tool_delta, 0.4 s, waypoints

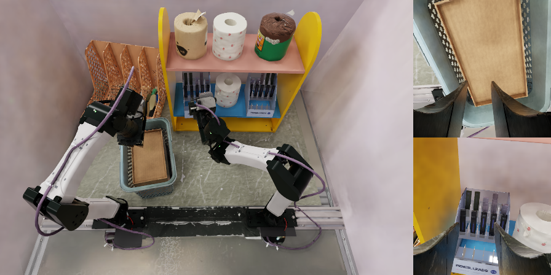R -10 648 566, -22 -26 94, 97 -6 22, 45. L -226 704 389, 4 92 38, 100 -2 -7, 30. Camera 951, 3 86 51, 100 -3 0

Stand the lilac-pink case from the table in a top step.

R502497486502499500500
